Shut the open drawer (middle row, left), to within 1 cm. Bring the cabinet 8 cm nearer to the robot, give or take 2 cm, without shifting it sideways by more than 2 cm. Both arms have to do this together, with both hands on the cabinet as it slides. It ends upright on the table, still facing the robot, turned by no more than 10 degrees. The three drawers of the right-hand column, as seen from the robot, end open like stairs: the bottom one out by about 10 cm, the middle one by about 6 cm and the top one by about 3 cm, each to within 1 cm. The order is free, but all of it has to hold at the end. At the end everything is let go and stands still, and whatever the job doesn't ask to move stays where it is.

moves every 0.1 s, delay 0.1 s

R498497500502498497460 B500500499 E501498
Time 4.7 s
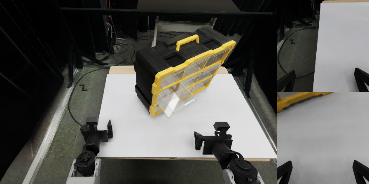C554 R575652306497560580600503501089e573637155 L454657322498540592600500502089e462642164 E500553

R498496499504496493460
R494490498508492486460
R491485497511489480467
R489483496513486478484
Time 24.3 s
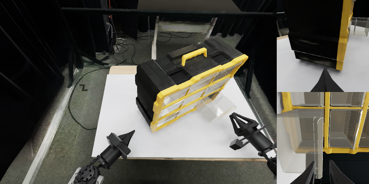C554 R601634320454501589500400501021e616631164 L497638302567509574574499433000e432633157 E500553

R489452518
R484449531
R480461540
R477472543
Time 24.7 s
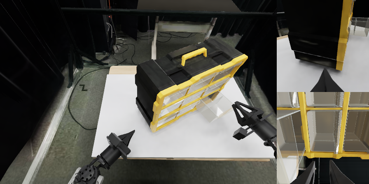C554 R597618328454502589500400502021e620631171 L497638302567509574574499433000e432633157 E500553

R481485539
R487493535e506509538
R492496525e505505528
R494497517
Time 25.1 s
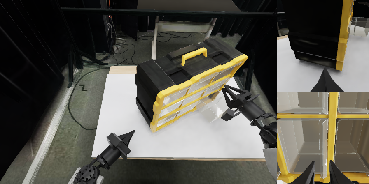C554 R588612342453499588501400500021e622636187 L497638302567509574574499433000e432633157 E500553

R497498511
R498499508
R498500504
R500500502
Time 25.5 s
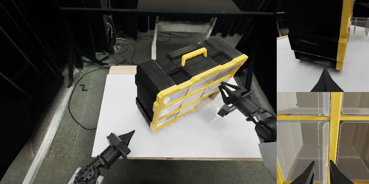C554 R587612345453500588500400500021e623637191 L497638302567509574574499433000e432633157 E500553

hold
hold
R501500501500500500479
R500500501500500500479
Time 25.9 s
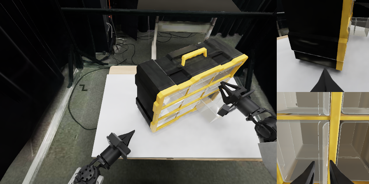C554 R587612345453500588500400500016e623637191 L497638302567509574574499433000e432633157 E500553

R500501500500500500491
R500500500500500500491
R500500500500500500491
R502500497
R504501493
R508500484
R512500476
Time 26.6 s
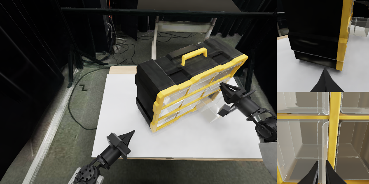C554 R588612344453499588500400499010e623637190 L497638302567509574574499433000e432633157 E500553

R514501473
R513502473
R509501479
R506501486
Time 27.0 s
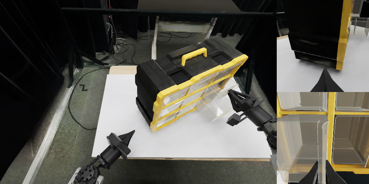C554 R593612335453499588500400499010e624633180 L497638302567509574574499433000e432633157 E500553

R502501493
R501501497
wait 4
R500500499500500500514
R500500499500500500507
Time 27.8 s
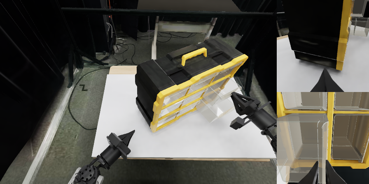C554 R594612333453499588500400499010e624632177 L497638302567509574574499433000e432633157 E500553

R501500497500500500505
R502499495
R504496491
R506493488
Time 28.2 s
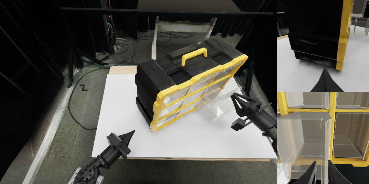C554 R596613331454500589500400500017e624631175 L497638302567509574574499433000e432633157 E500553

R503479491
R499468496
R493457508
R489451519
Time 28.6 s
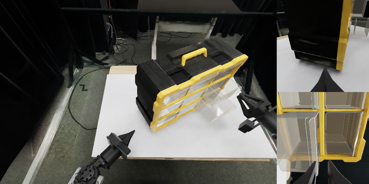C554 R597606328454502589501400502017e626630174 L497638302567509574574499433000e432633157 E500553

R485457529
R482465532
R484481528e515501540
R490489524e511500531
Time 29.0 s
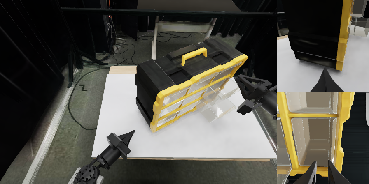C554 R590592338453500588500400500017e631631189 L497638302567509574574499433000e432633157 E500553

R494496518
R495496514
R497496510
R498497507
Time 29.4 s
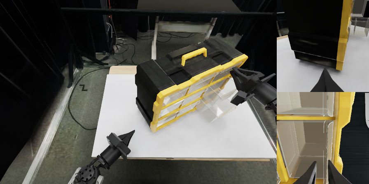C554 R587590345453500588500400500017e634631197 L497638302567509574574499433000e432633157 E500553

R500498504
R500499502
hold
hold
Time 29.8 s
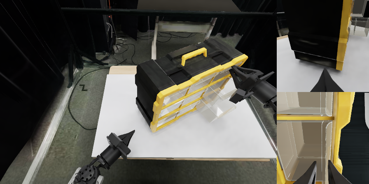C554 R587590346453499588500400500017e634632199 L497638302567509574574499433000e432633157 E500553

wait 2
R500500500500500500484
R500500500500500500484
R500503500499500499493
R500503500499500499493
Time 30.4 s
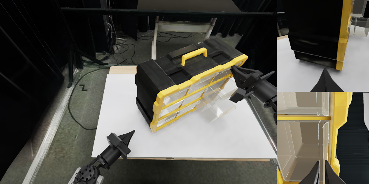C554 R587589346453498588501400499008e634632199 L497638302567509574574499433000e432633157 E500553

R500503500499500499493
R501502497
R503501494
R506500487
R509500481
R508501483
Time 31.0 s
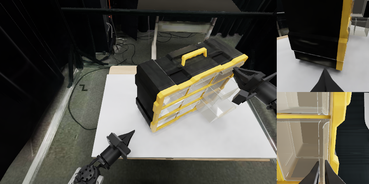C554 R589589343453499588500400499008e634631196 L497638302567509574574499433000e432633157 E500553

R505500488
R502500494
R500500497
hold
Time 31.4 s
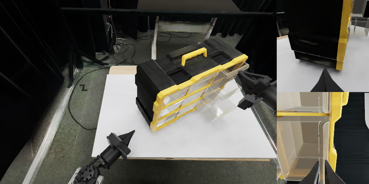C554 R590589339453500588500400500008e635629191 L497638302567509574574499433000e432633157 E500553

hold
R500499499501500500540
R500499499501500500540
R501499497500500501535
R502498496500500501515
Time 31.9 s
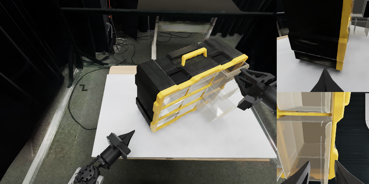C554 R591590339453501588499400500041e634629190 L497638302567509574574499433000e432633157 E500553

R506499489
R508500483
R510500476
R511501473
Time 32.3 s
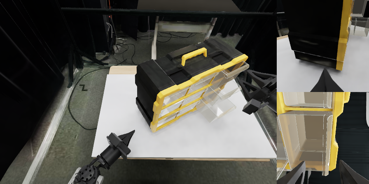C554 R594590335454502589498400501049e634628185 L497638302567509574574499433000e432633157 E500553

R509500478
R505502485
R502500492
R500497497
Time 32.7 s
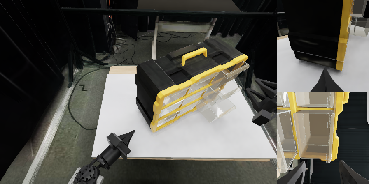C554 R598592327454503589498400502049e632626176 L497638302567509574574499433000e432633157 E500553

R500496500
R499496500
R499496500
R499496500
R500497500
hold
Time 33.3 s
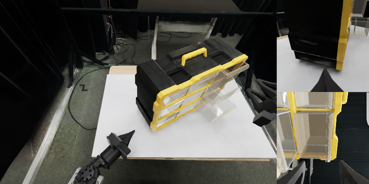C554 R598591327454502589499400502049e632626175 L497638302567509574574499433000e432633157 E500553

hold
hold
hold
hold
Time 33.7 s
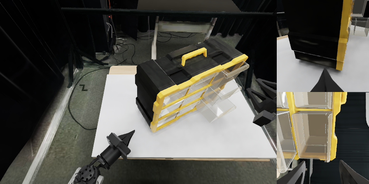C554 R598591327454502589499400501049e632626176 L497638302567509574574499433000e432633157 E500553

hold
hold
hold
hold
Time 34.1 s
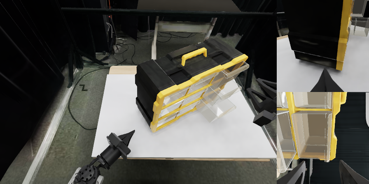C554 R598591327454502589499400501049e632626176 L497638302567509574574499433000e432633157 E500553

hold
hold
hold
hold
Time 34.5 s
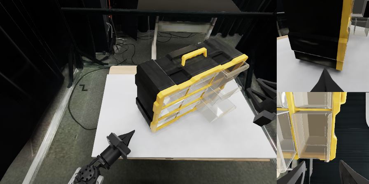C554 R598591327454502589499400501049e632626176 L497638302567509574574499433000e432633157 E500553

done
